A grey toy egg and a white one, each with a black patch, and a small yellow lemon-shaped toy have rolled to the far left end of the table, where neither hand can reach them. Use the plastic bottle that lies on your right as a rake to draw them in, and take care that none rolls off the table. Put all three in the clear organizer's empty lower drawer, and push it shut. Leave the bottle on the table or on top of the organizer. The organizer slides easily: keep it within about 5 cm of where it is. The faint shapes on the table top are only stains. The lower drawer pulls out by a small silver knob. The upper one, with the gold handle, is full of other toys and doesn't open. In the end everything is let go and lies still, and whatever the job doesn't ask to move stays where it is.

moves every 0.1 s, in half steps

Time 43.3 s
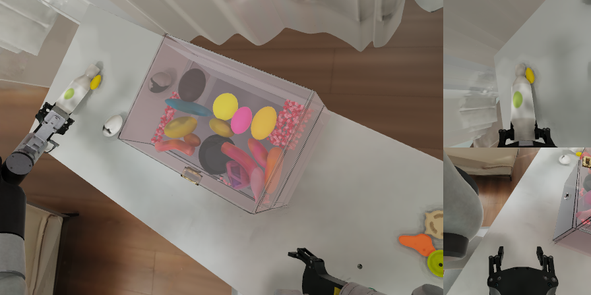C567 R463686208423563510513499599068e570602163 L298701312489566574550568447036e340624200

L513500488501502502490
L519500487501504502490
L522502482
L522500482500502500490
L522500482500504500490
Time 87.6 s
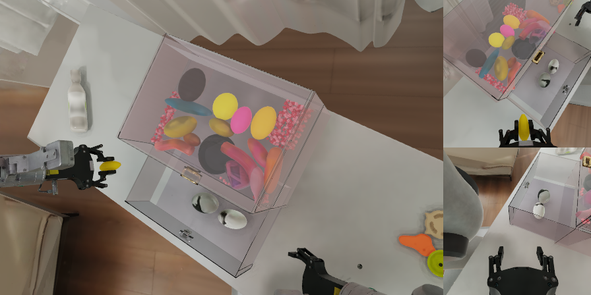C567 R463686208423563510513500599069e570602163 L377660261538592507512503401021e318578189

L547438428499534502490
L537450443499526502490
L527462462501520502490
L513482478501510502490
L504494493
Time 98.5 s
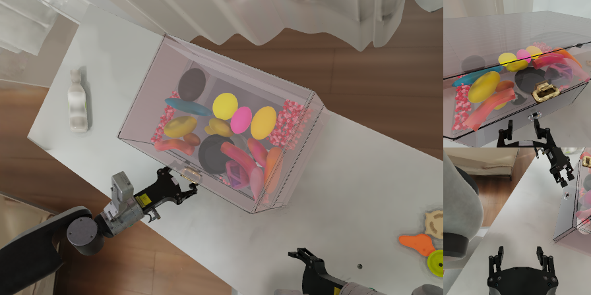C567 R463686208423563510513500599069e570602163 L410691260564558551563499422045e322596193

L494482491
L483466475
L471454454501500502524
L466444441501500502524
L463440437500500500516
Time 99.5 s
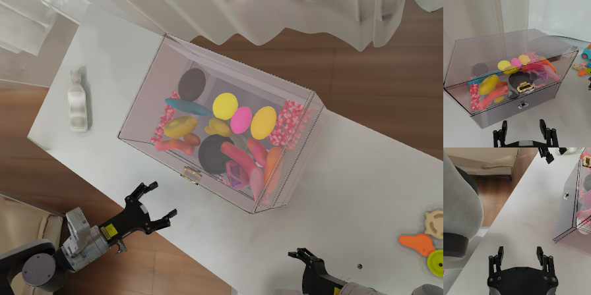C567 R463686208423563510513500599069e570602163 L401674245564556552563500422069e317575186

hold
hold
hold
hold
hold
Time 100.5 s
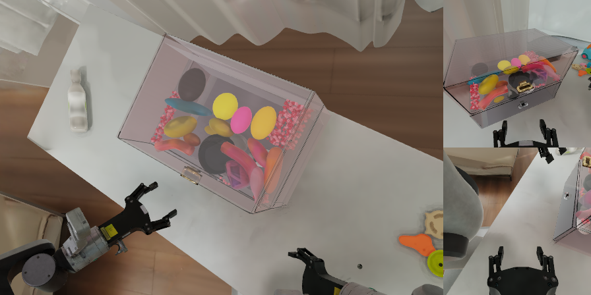C567 R463686208423563510513500599069e570602163 L401674245564557551563500422069e317574186

done
